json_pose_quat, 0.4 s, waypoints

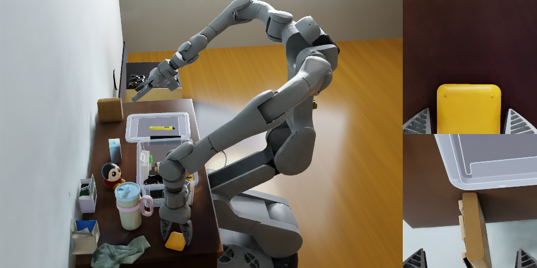R 661 -390 148, 76 -11 -64, 15 99 1, 88. L 521 434 17, 0 1 -100, -91 42 0, 76. Camera 553 1570 1242, -9 -82 -56, -99 10 0
{"right": {"position": [0.661, -0.390, 0.148], "rotation": [0.421, 0.068, 0.904, -0.027], "gripper": 0.088}, "left": {"position": [0.521, 0.434, 0.017], "rotation": [0.002, -0.541, 0.841, 0.002], "gripper": 0.076}}

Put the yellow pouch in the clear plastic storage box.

{"right": {"position": [0.661, -0.390, 0.147], "rotation": [0.418, 0.073, 0.905, -0.026], "gripper": 0.090}, "left": {"position": [0.521, 0.434, 0.016], "rotation": [-0.002, -0.545, 0.839, 0.001], "gripper": 0.062}}
